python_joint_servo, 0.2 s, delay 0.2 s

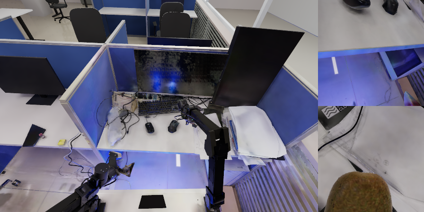R joints 15 117 97 -51 34 58, 472 -279 122, 38 -47 -79, -76 -65 2, 44. L joints -35 28 1 2 3 -23, 200 148 85, 69 -57 -45, -41 -82 40, 88. Camera -120 -9 893, 69 -3 -72, -2 -100 3
right.servo_j([0.263, 2.042, 1.692, -0.883, 0.594, 1.016])
right.gripper.move(0.044)
left.servo_j([-0.614, 0.483, 0.023, 0.031, 0.051, -0.408])
left.gripper.move(0.088)

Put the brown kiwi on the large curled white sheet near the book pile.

right.servo_j([0.155, 2.000, 1.623, -0.828, 0.593, 0.979])
right.gripper.move(0.037)
